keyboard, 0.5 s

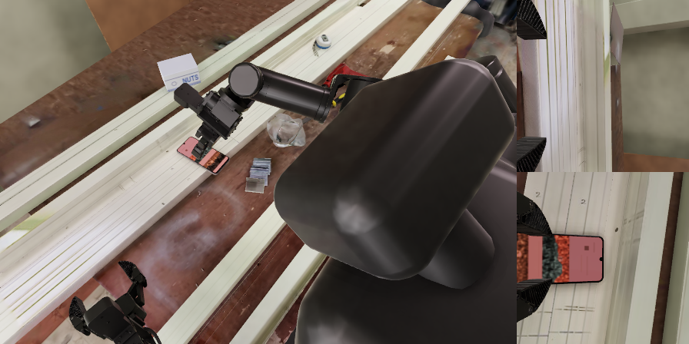R -167 785 590, -34 91 23, 55 0 83, 50. L -371 759 194, -67 27 69, 72 -1 70, 105. Camera 882, 0 84 54, 100 0 0

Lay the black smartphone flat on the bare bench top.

R> a5 f20 w4 z49
